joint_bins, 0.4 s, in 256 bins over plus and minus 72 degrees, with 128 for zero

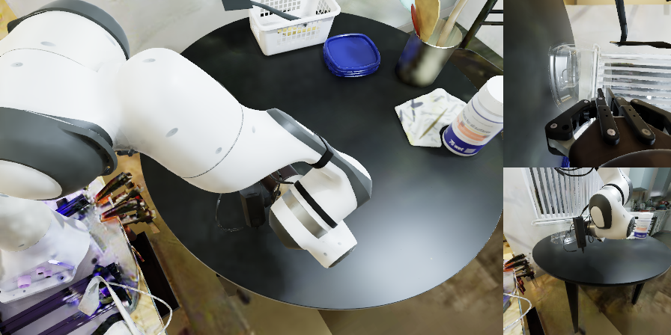R joints -32 42 -2 -106 58 78 -64, 498 -48 145, 0 99 -12, -3 12 99, 11. Camera 279 -439 780, 25 43 -86, 86 -51 -1

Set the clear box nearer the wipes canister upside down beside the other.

127 129 128 128 128 128 128 0
